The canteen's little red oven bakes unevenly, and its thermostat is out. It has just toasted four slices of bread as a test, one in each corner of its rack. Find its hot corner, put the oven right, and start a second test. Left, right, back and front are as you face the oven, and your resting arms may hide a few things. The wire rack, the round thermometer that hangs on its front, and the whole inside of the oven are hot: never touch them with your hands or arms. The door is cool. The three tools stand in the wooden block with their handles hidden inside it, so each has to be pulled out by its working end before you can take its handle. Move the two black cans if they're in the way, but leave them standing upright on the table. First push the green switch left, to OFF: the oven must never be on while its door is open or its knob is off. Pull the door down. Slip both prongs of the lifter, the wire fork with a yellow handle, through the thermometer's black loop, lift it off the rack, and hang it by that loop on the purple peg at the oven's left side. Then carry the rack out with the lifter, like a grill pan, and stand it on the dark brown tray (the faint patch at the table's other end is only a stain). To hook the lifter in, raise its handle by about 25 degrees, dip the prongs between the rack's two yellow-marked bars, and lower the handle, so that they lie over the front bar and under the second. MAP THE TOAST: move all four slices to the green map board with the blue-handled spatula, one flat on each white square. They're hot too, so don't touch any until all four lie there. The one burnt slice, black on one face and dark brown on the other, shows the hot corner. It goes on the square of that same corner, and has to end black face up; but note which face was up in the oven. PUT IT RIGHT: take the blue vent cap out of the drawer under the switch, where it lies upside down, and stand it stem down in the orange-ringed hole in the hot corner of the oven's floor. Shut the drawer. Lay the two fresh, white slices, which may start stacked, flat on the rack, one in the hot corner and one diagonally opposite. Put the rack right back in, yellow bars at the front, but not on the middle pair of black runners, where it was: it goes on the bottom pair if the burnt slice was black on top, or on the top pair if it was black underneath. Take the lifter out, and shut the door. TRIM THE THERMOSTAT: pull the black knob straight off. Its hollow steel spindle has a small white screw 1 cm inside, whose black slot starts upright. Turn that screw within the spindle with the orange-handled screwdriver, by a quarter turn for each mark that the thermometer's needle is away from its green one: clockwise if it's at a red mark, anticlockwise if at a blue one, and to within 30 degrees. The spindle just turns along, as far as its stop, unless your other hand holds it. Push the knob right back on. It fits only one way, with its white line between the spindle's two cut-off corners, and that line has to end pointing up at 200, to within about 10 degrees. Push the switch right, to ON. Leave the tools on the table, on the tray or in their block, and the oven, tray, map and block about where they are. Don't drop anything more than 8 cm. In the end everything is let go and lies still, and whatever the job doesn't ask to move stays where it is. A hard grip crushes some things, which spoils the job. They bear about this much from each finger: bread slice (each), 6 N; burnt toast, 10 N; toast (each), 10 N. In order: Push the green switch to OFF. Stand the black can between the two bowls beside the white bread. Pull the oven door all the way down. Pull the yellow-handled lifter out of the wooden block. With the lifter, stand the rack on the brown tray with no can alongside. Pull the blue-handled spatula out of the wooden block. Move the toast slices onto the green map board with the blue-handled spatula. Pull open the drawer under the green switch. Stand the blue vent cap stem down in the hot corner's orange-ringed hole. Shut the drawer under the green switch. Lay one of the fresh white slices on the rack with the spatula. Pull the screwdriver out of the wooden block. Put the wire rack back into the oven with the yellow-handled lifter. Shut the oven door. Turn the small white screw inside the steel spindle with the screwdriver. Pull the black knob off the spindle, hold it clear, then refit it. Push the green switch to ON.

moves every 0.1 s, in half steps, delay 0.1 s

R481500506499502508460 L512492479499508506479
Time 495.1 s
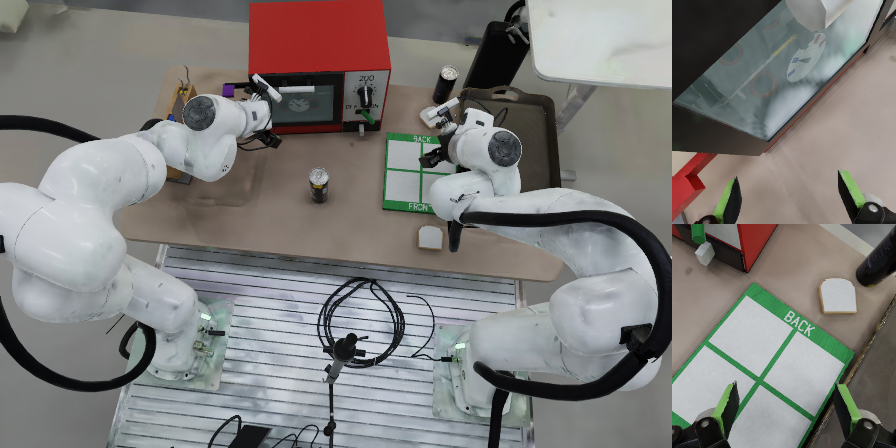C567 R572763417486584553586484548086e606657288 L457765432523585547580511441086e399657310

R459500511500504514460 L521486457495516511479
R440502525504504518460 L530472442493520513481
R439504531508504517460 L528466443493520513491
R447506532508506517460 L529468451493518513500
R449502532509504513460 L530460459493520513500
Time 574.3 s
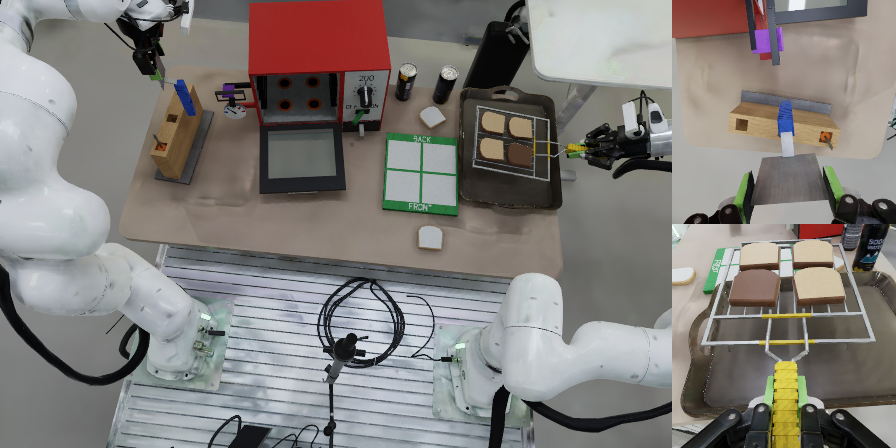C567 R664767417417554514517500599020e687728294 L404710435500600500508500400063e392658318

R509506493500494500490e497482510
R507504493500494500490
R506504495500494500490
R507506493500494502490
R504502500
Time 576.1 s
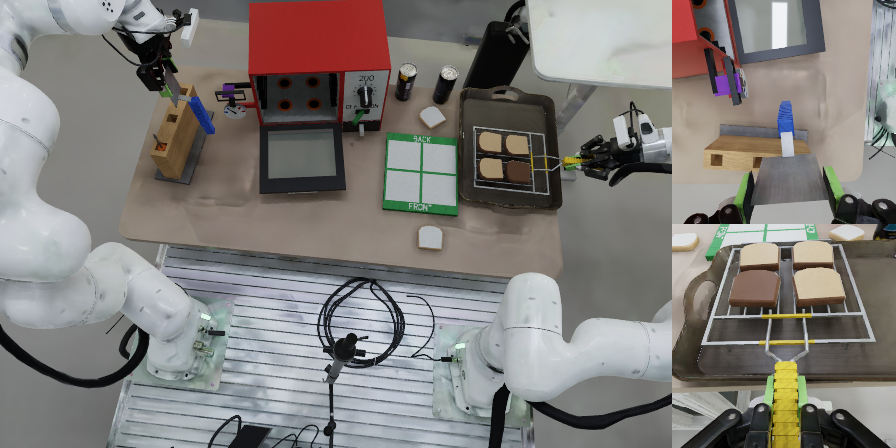C567 R668781417420559509511500599020e686729297 L416708421517598492499492400063e386658311

R496512498499500490490 L565506485492506479490
R498506498500500496526 L568510493492506479490
R502504496500500498526 L568510497493504477490
R502502498500500498526 L570512500493504477490
R500502498500500498517 L572510500493504477490
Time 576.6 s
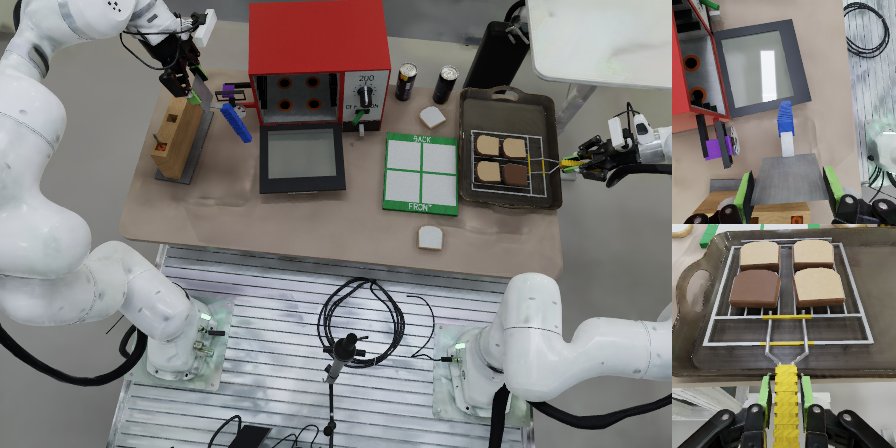C567 R667782417422562509511499599038e686726297 L434710418536592484492486401063e386658313

R500504498498500498508 L571510502493504477490
L571512502493504477490
L544508501496502484490
L545508503496502484490
L557506502496502480490
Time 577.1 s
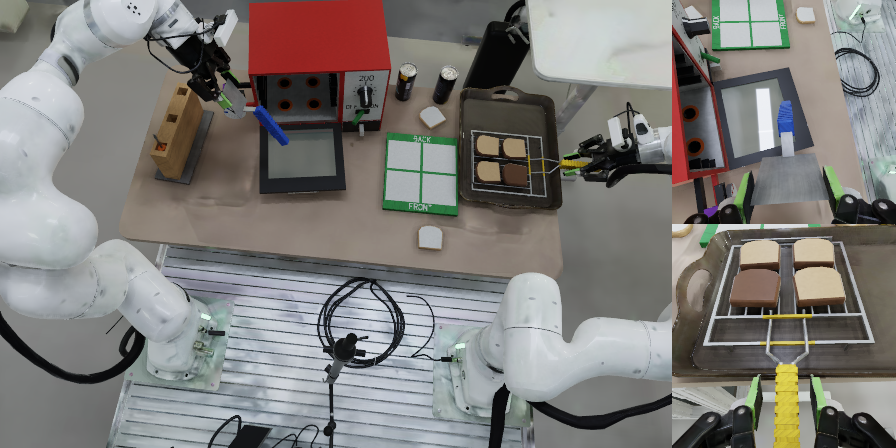C567 R667782416422563509511500599046e686726297 L448712418551583479486484402063e388658316

L577514502495502476490
L547512503498502486490
L542506499498500484490
L554506498498500480490
L576516498497502474490
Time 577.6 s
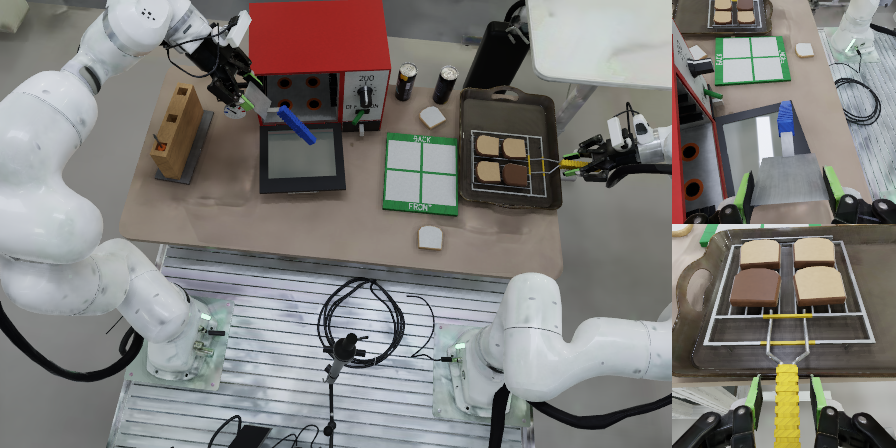C567 R667782416423563508511500599046e686726297 L464714417565572476482483403063e390658319

L546514501498502486490
L540506500500500486490
L553502492500500480490
L577514489499500474490
L548516497500500484490
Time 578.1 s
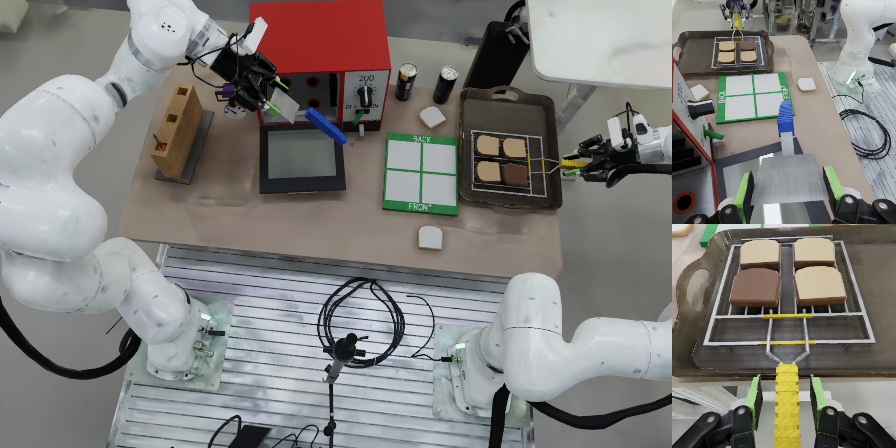C567 R667783416423563508511500599046e686726297 L479718415576560474479486403063e391658320

L542508495502498484490
L551504486502498480490
L572514478503498475490
L568516476505496475490
L554508478504496477490
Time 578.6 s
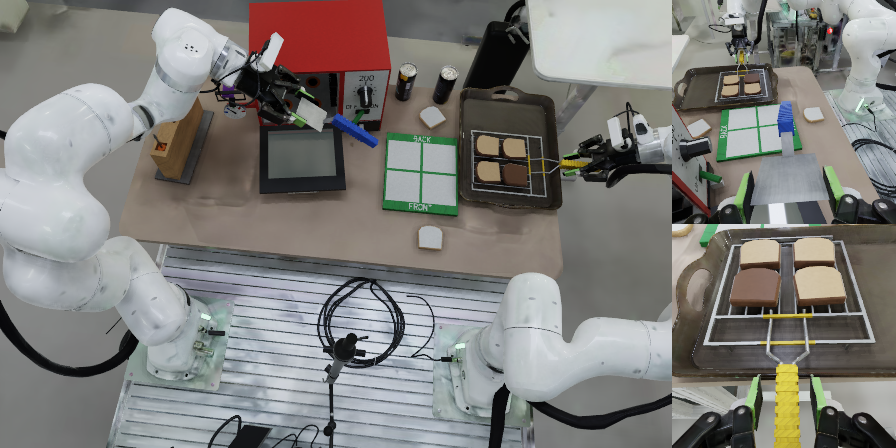C567 R667783416423563508511500599046e686726297 L494720412586546477478492403063e392658321

L540508478504496481490
L534504484505498487490
L527502489503498490490
L521500490503498492490
L515502492503498494490
